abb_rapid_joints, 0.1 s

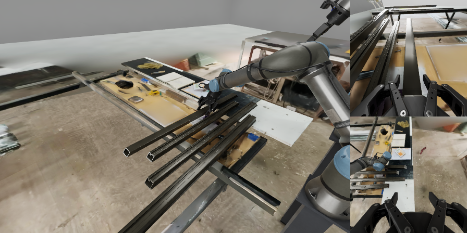R joints -73 -54 -110 -79 84 15, 368 -308 500, 48 2 -88, 1 -100 -1, 88. L joints -104 -143 -71 -69 134 -108, 712 128 70, 3 73 -68, 100 -4 0, 70. Camera 125 914 711, 60 -56 -57, -68 -73 0
T_ROB_R: MoveAbsJ [-73.3,-53.5,-110.5,-79.1,84.0,14.7], vmax, fine, tool0;
T_ROB_R: g_MoveTo 87.6;
T_ROB_L: MoveAbsJ [-104.3,-142.9,-70.9,-69.2,134.1,-107.6], vmax, fine, tool0;
T_ROB_L: g_MoveTo 70.0;

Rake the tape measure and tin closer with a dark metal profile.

T_ROB_L: MoveAbsJ [-104.2,-143.1,-71.0,-68.9,134.1,-107.5], vmax, fine, tool0;
T_ROB_L: g_MoveTo 70.2;
